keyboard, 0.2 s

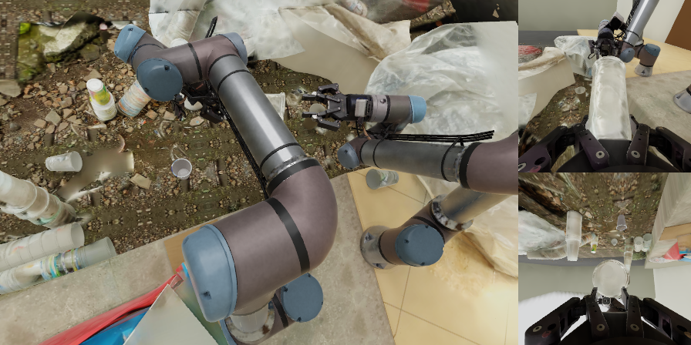R 245 678 401, -99 16 4, -4 0 -100, 48. L 42 725 405, 75 66 -5, -5 -2 -100, 74. Camera 1125, 16 95 28, 99 -16 0

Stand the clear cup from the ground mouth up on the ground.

R> x1 L> f1 s1 x39
